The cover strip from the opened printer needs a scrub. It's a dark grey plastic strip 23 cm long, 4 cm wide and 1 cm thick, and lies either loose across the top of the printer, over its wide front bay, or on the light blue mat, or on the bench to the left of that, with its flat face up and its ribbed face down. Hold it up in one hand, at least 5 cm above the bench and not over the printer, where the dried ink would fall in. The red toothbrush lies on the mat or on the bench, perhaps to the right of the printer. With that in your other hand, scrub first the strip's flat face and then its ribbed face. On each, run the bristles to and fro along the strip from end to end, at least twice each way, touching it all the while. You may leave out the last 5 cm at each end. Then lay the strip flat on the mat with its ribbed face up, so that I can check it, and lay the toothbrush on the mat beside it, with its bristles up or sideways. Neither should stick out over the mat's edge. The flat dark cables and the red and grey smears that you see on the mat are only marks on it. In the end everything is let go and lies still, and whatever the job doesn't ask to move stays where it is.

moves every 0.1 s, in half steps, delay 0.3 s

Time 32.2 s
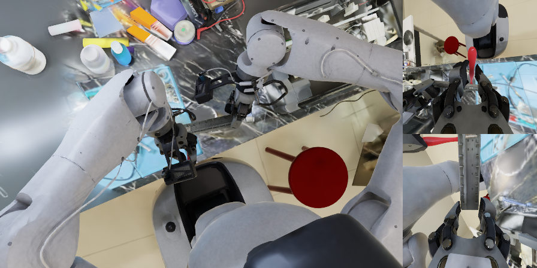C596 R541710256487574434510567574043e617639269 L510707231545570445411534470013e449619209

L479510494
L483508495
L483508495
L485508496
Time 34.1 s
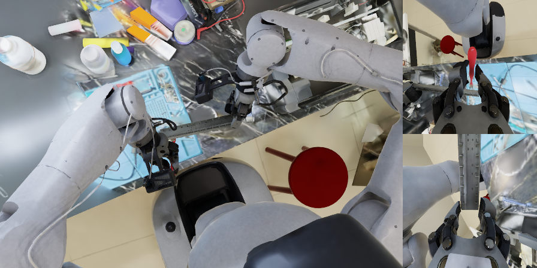C596 R540711256485574435511567574043e618639268 L503714225549568445413537467013e443620205

R494500519502522507490 L488468526496470476490
R493502517502520507490 L490470526498470477490
R493502517502520507490 L494468529498470477490
R494502515500518506490 L497468532498468477490
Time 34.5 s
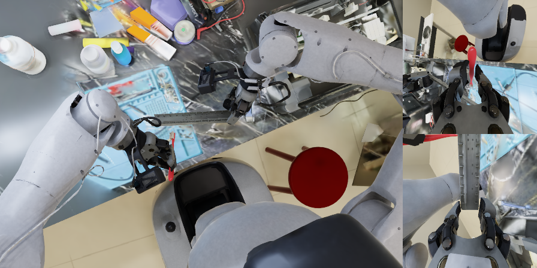C596 R538711259470574440518566573043e623637267 L502708230571556457429551451013e435624198

R494502515500518506490 L498468535499468475490
R494504515500518506490 L496468534499470475490
R497506512500518506490 L496468534498470477490
R495506509500518506490 L496468536498470477490
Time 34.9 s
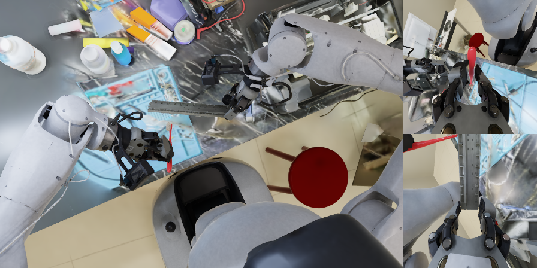C596 R536712262459573445524566571043e628638265 L501701236587542474452561437013e429628191

R494506505498518506490 L496466536497472474490
R495506503498518506490 L494468536497474474490
R494506500500518508490 L493468538497472474490e482536474
R492506498500516508490 L493468540496472472490e482538474
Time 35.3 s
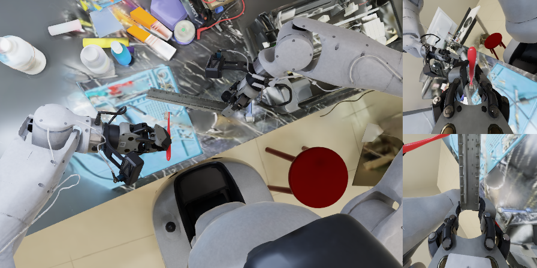C596 R535713264450571451529567568043e632639264 L501694243595528491474566429013e425631186

R490504493500516508490 L493466538496474470490
R488502492499516510490 L493470540496474472490
R488498490499516512490 L490472541494474471490
R489496488499516510490 L491472539494476471490
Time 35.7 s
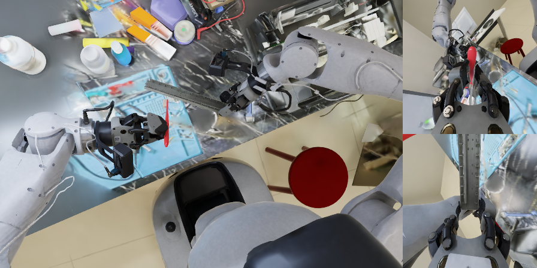C596 R533714264441568457533569565043e636641262 L500687252599509510501566425013e422637181

R487494486499514512490 L491474537494478471490
R485492485498514514490 L489474537494478471490
R485490487498514514490 L489478537494478469490e496536493
R484488485499514512490 L488478536494478469490e496538493
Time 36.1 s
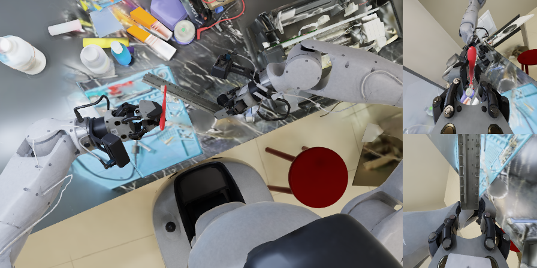C596 R530713262431563464534572561043e641643260 L498680261596490528528561426013e421642180

R484486485500514515490 L488480534494478469490
R484482485500514515490 L488480534494478469490
R484482485498514514490 L491482531495480467490
R484480483500514515490 L492482529495482467490
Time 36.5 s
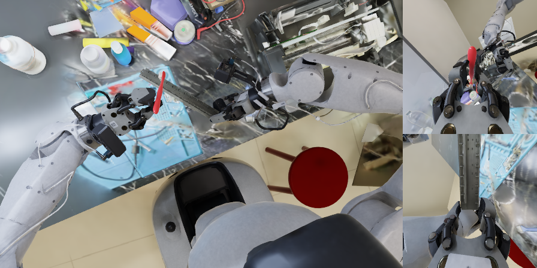C596 R526710259421555472532575557043e645645257 L494674271584469545555548431013e421648180

R484480483500516515490 L493484523495482467490
R486482483500514515490 L495486517496484470490
R491490489500508508490 L500494508497490480490
R497496495 L499504498498498491490e498518491
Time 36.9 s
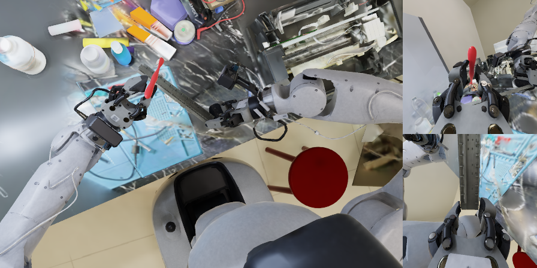C596 R522706256413546481530579554043e648647255 L491670278567454559574531440013e422653181

L495508490e498514487
L488510490
L488508490
L490508491
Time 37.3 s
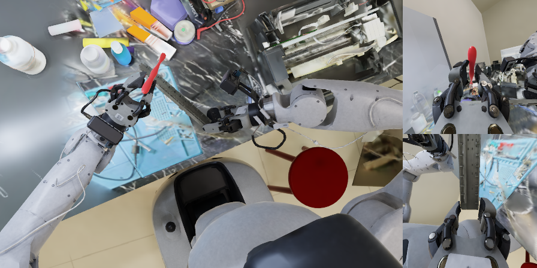C596 R521705254411543483529580553043e649648254 L491669278560449561578524443013e422656181

L492510491
L492510491
L493508494
L497506497
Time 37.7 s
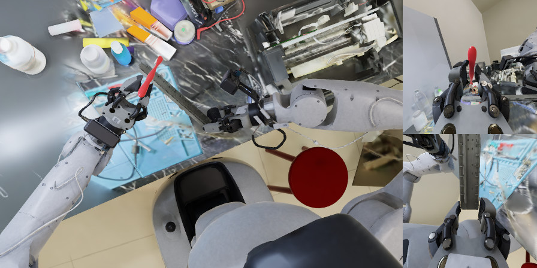C596 R521705255411543484529580553043e650648254 L489671277560449561579524443013e422657180

hold
hold
hold
hold
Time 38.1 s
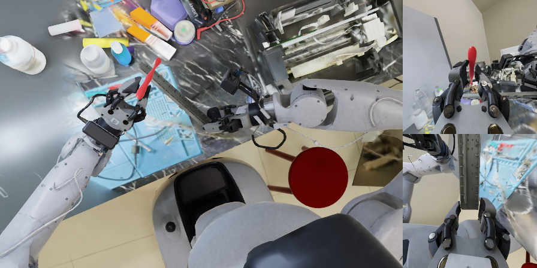C596 R521705255411543484529580553043e650648254 L488672276560449562579523443013e422658179

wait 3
L487512488
L477524479
L476526481
L485516487
L505510483
L522510475e497516480
L544510463e498520477
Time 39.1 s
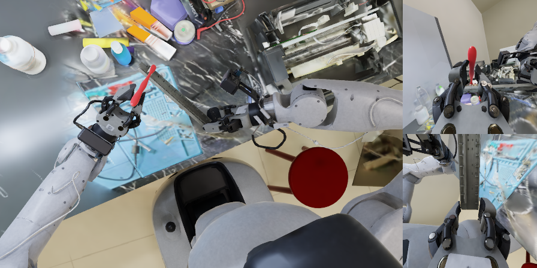C596 R521705255411543484529580553043e650648254 L484675272560449561578523443013e421659176

L550508456
L557506454
L557508454
L558510452
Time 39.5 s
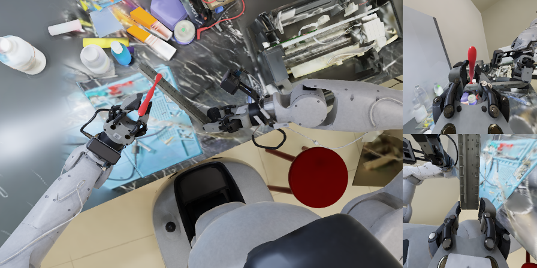C596 R521705255411543484529580553043e650648254 L490677267560449562579524443013e421661174

L558510452
L558510452e503526488
L561508453e505530491
L557506454
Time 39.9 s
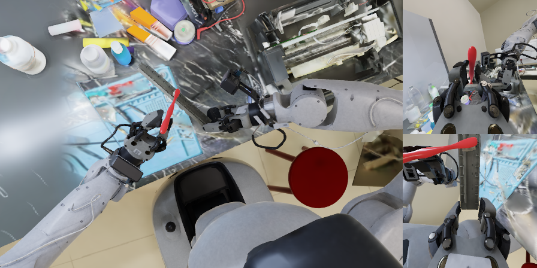C596 R521705255411543484529580553043e650648254 L502679257560449562579524443013e421664172

L548504462
L540506470
L508500494
L483496514
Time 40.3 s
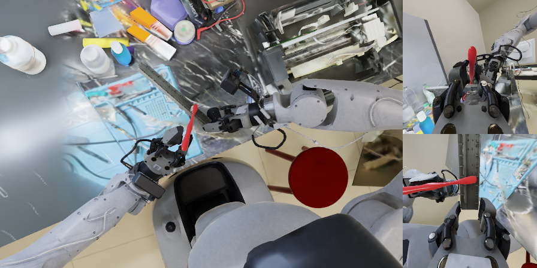C596 R521705255411543484529580553043e650648254 L512681249560449562579524443013e421667170

L457492535
L446488545
L438488549
L438488549
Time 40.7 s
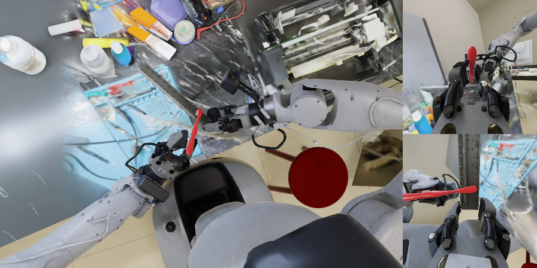C596 R521705255411543484529580553043e650648254 L512682248560449561578522442013e422668170

L438488549e498496493
L441488547e500500494
L441490547
L439490547
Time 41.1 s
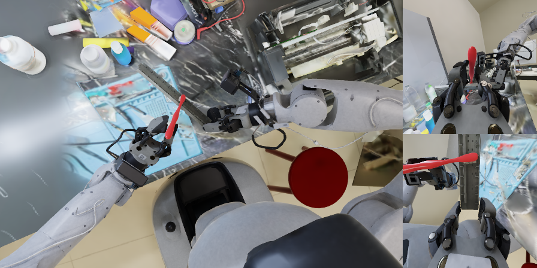C596 R521705255411543484529580553043e650648254 L501680257560449561578522442013e421665170

L441490547
L453490541
L463490533
L494492507
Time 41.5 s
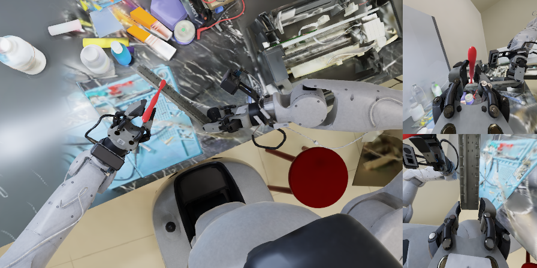C596 R521705255411543484529580553043e650648254 L489679266560449562578523442013e421664170

L520496487e499512487
L545502467e500516479
L554506457
L559506455
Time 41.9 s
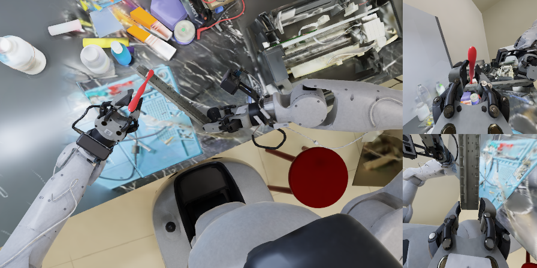C596 R521705255411543484529580553043e650648254 L484678270560449562578524443013e421664171

L559508455
L559508455
L559508455
L559506455
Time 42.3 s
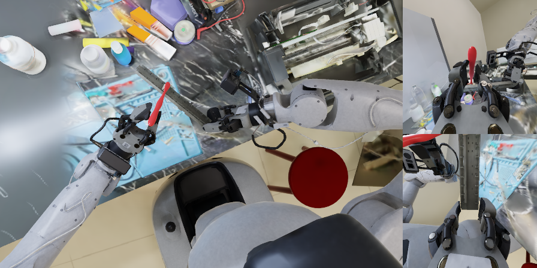C596 R521705255411543484529580553043e650648254 L495679262560449561579524443013e421667168

L561506453
L561506453
L550506462e508526494
L542504470e508524494
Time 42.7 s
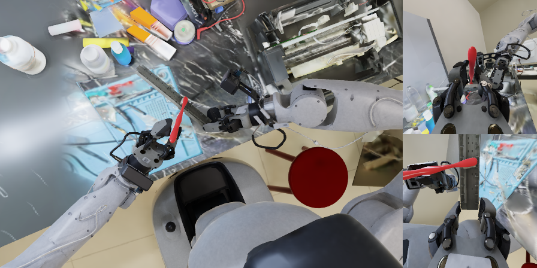C596 R521705255411543484529580553043e650648254 L506681253560449562579524443013e421669166

L507498496
L482494513
L455492535
L444490544
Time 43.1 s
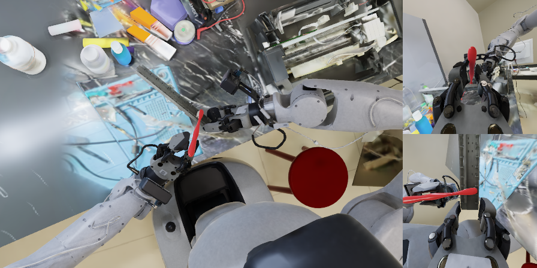C596 R521705255411543484529580553043e650648254 L515682246560449561578523442013e422672165

L439490547
L439490547
L437490546
L437490546
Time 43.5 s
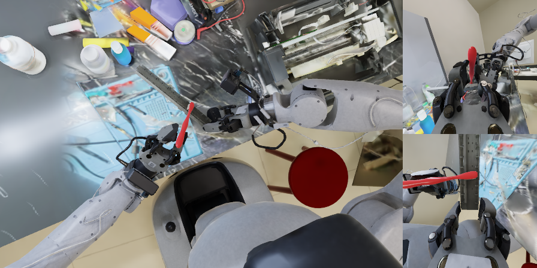C596 R521705255411543484529580553043e650648254 L505681253560449561578522442013e421670165

L442490544
L450490538e502504501
L460490530e502506501
L468496524
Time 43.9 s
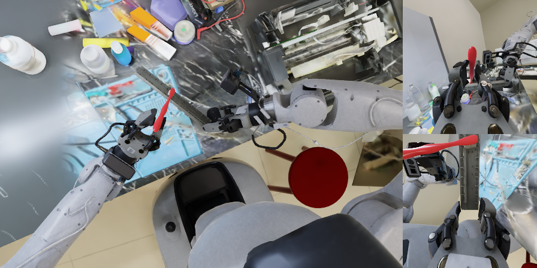C596 R521705255411543484529580553043e650648254 L494680261560449561578523442013e421668166

L476496520
L483494516
L486492513
L488492511
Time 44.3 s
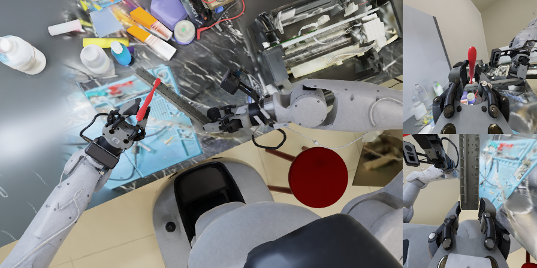C596 R521705255411543484529580553043e650648254 L487679266560449562578523442013e421668166

L488494511
L490494512
L490494512
L491492510
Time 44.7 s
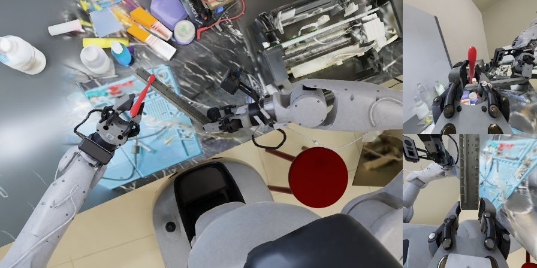C596 R521705255411543484529580553043e650648254 L483679268560449562578523442013e421668167

L494492507
L499494504
L501494502
L501494502
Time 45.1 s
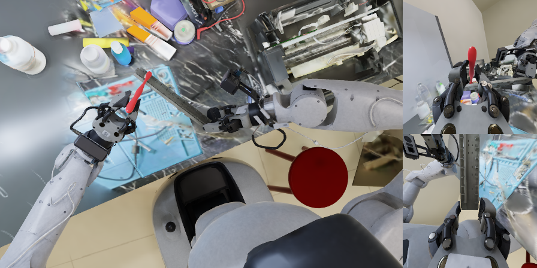C596 R521705255411543484529580553043e650648254 L482679270560449562579523443013e421668168

L499494502
L501494502
L502496501
hold
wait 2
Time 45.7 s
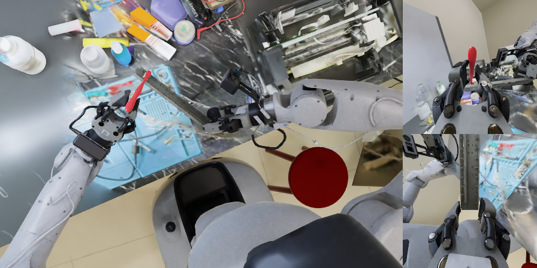C596 R521705255411543484529580553043e650648254 L482678270560449562579523443013e421668168

hold
L516484517
L532466532
R503514497503498490490 L521472521488492492490
R506530495506494481490 L499494504475486485490
R507532491508492479490 L486512492469484485490
R506532493508494479490 L482516491467484484490
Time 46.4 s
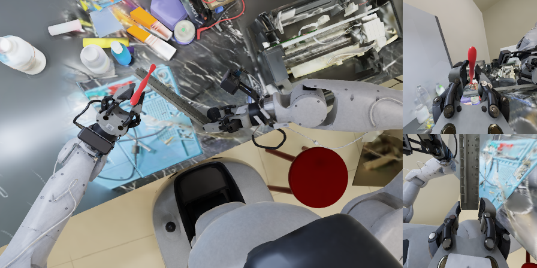C596 R521705255412544484530579553043e649648254 L485675274559450564580521444013e421668169

R506530493508494479490 L481520488465484484490
R506528493509494482490 L481524488467484484490
R507528498511494484490 L479526486467486486490
R507528496508494486490 L479530486465486486490
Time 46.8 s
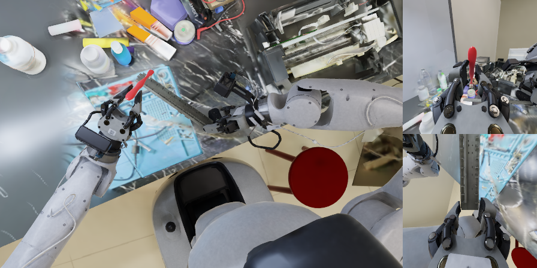C596 R523712254420557484540572557043e646646256 L482676274545460580587500451013e420664162

R505526497508496488490 L480534484467484486490
R504526499510496488490 L484536485467484484490
R502524501511496491490 L484540485465484484490
R500522500510496493490 L485542487467486484490
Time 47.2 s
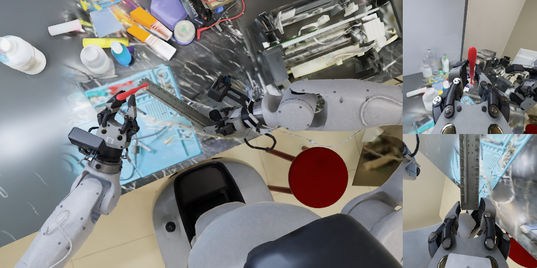C596 R524717254427567485545563563043e642644259 L477682273531477592591481464013e419660154

R501522498510494493490 L487542488467486486490
R499522496510494493490 L486546490467484486490
R497520497510494493490 L490546491467484484490
R495520494510494495490 L492548491467486484490
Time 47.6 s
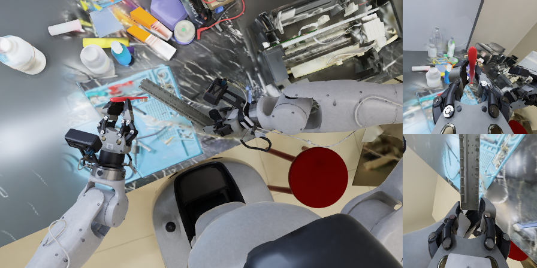C596 R524722255431572489547555569043e639643261 L473690270519497598591463482013e418658149

R491522495512494495490e480510511 L496548493467486486490e502512501
R491524493512494495490e478510512 L497546495468486487490e502516507
R488520490511492497490 L502548492467486484490
R488520492512492495490 L503548490467486486490
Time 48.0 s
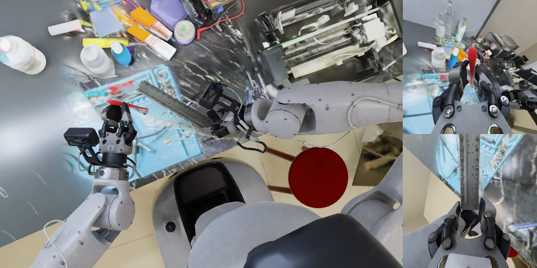C596 R524726255435576493547548574043e635643263 L470701269508521597588452503013e418657149

R488522492510492495490 L507542491468488489490
R486522492510492495490 L507540490466488488490
R485524494512494495490 L508538488466488488490
R484524491512492495490 L508536486468488489490
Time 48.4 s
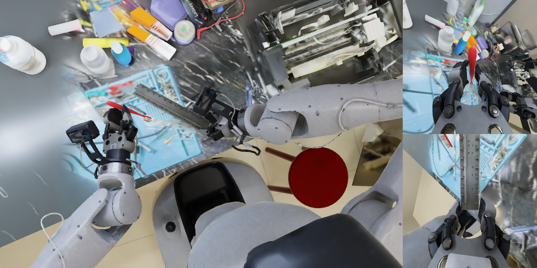C596 R521730254437578497544539581043e629644266 L470713266500547588580448528013e419661152

R484526489511492497490 L509538484468488489490
R484526491511492497490 L509540484467488486490
R484528491512492495490 L507540481467486486490
R479528492514494496490 L508542479467486486490
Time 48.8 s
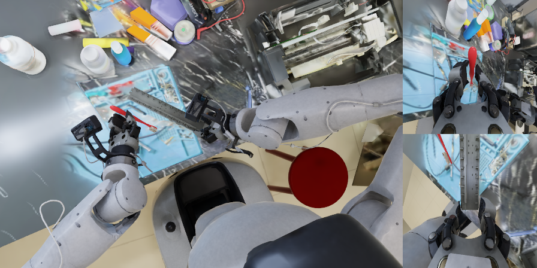C596 R518733254439579501542532585043e623644268 L471721262498566575573450546013e419663157

R478528490512494495490 L509546476467488484490
R479528488511492497490 L503546476468488489490
R480526490513492498490e461520505 L501544475465486490490
R482530491512492495490 L503544474465486490490
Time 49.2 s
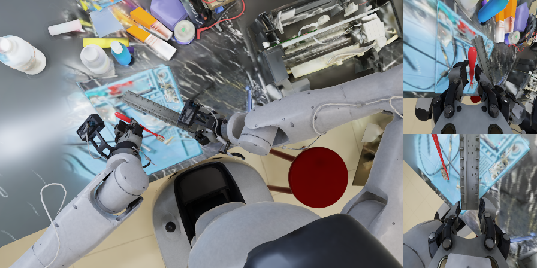C596 R514739253441581506539522589043e615646270 L474732256501585553562458566013e420664165

R479528488511492497490 L501540475467486491490
R478526490513494498490 L501540473465488492490
R482528489511494497490 L499538475464488494490e513462558
R482528491511492497490 L498536479464486494490
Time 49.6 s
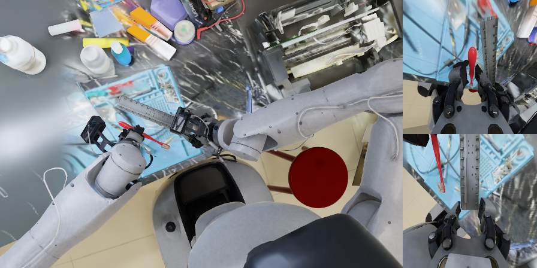C596 R509744252442581511535512593043e607649271 L476741250505595530551471581013e421658174

R485528494511494497490 L497536482464484494490
R488526492511494497490 L496536484464486496490
R494528492507496498490 L494536492479492500490e524470553
R498530493 L491534502495498503490
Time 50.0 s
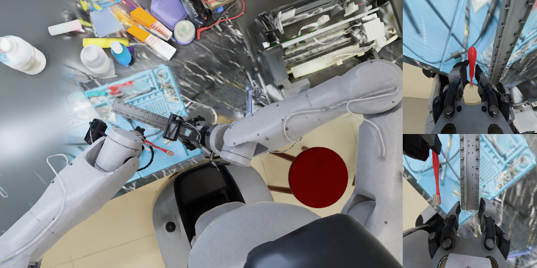C596 R506748251443581516532504595043e599652271 L477748244510599505541492591013e423653185

R503528497 L494532498
R503522497 L496528499e511490520
R501516496 L499524496e514480523
R499514496 L492518500
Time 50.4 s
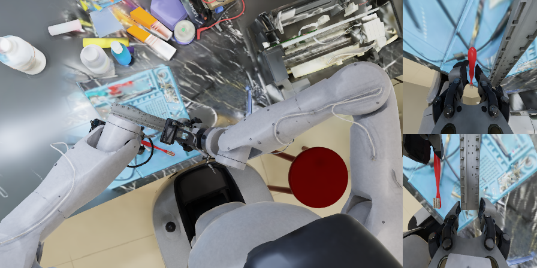C596 R505753251443580518531501595043e596654271 L477754243510599497538499592013e427649192

R499512496 L494516500
R501512496 L496516499e512484518
R501512496 L499516498e516478523
R501514496 L494514500
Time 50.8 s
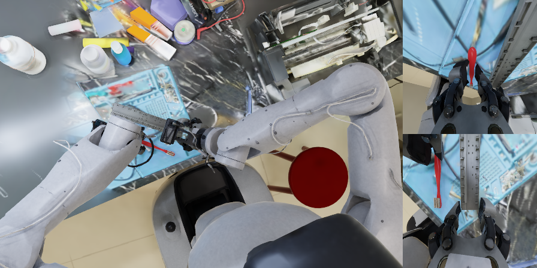C596 R505756251444581518531501595043e595656271 L477757243510599496538499592013e429647195

R501510496 L494510500
R501504496 L496506499
L496504499e506490508
L496504499e506490508
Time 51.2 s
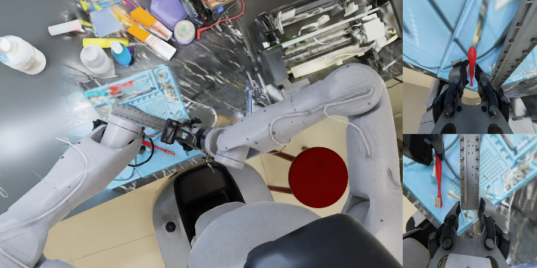C596 R505758251444581518531501595043e595657271 L477760243510599496538500592013e431645198

L496504499
L496502499
L498502499
hold
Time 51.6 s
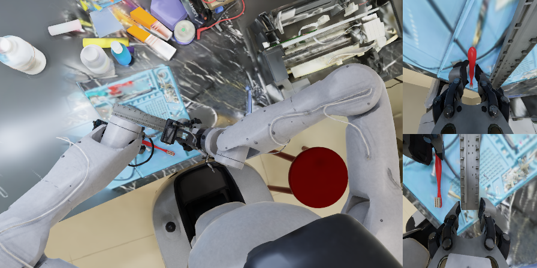C596 R505758251444581518531501595043e595658271 L477760243510599496538500592013e431644199

hold
R500502500500500500520 L498500499500500500517
R500502500500500500520 L498500499500500500517
R500500500500500500518 L500500500500500500514
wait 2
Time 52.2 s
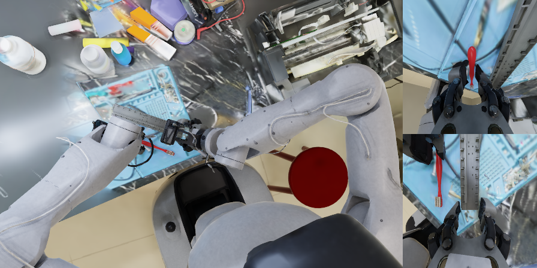C596 R505758250444581518530501595051e594658271 L476761243510599496538500592020e431644199

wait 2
R500486500 L502484501
R500472500 L502470501
R499436504 L499438502
R498406506 L499410502e501426484
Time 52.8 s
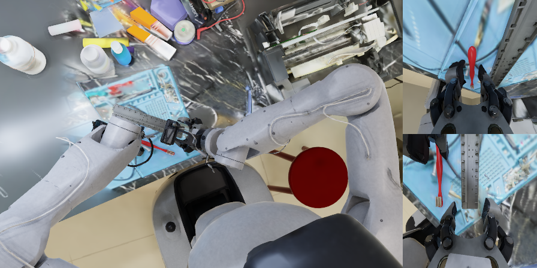C596 R505758250444581517530501595062e595657271 L476760243510599496538500592028e431643199

R507404512501500502535 L487408501502500501540e499420475
R520416516501500502535 L471422494501502502540
R547430526502502501523 L449436481502500501540
R561434532502502501506 L434442475502500501537e480454432
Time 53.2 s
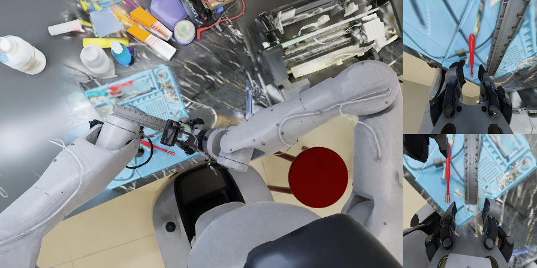C596 R506743250444581517530501595073e600648271 L476745243510599496538500592040e430634194

R545462525 L455468483500498500526e491466460
R516484515 L481488494499498502513
R501498502
hold
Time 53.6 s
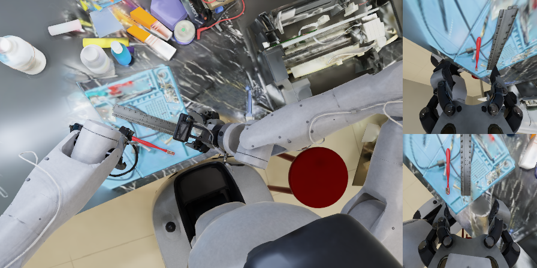C596 R515732254444581517530501595096e610639270 L466734239510599497538499592094e427625186

hold
hold
hold
hold
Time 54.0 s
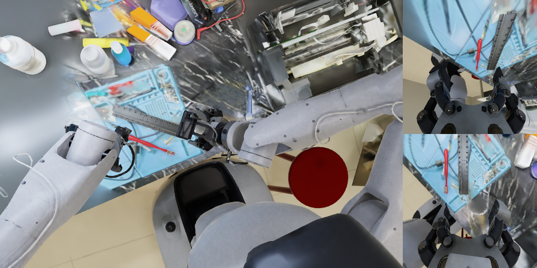C596 R516732254444581518531501595096e612637269 L466734239510599496538500593096e427624185

hold
hold
hold
hold
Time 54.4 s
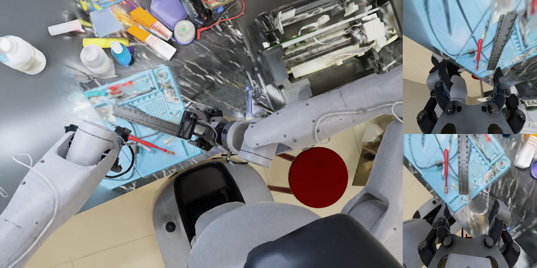C596 R516732254444581518531501595096e612637269 L466734239510599496538500593096e427624185

hold
hold
hold
hold
